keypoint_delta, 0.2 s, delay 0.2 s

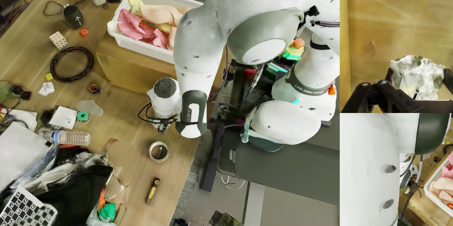R -20 967 366, -2 100 3, -24 3 -97, 71. Camera 1033, 0 92 39, 100 0 0

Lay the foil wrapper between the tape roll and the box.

R526523511490501459502498538
